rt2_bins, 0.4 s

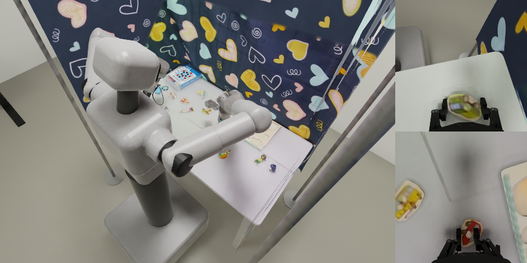R 407 -89 21, -4 4 -100, 96 -26 -5, 21. L 233 377 24, -52 20 -83, 17 98 12, 57. Camera -247 -557 1118, 43 42 -80, 70 -72 0

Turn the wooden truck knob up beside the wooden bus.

0 127 128 141 147 155 107 174 136 109 145 114 127 129 194
